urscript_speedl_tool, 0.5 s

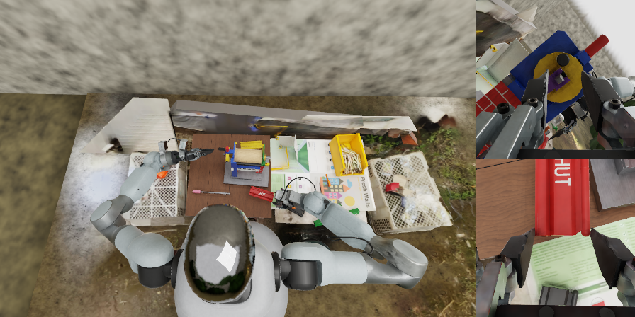R 182 1269 222, -47 85 23, 32 -8 94, 50. L -134 1083 414, 98 -16 11, -5 -76 -64, 29. Camera 1337, 0 94 33, 100 0 0

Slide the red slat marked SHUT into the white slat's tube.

speedl(in_tool([-0.006, 0.074, -0.042, -0.70, 0.12, -0.52]), a=5) # right
rq_move(152) # right
speedl(in_tool([0.000, 0.000, 0.000, 0.00, 0.00, 0.00]), a=5) # left
rq_move(171) # left
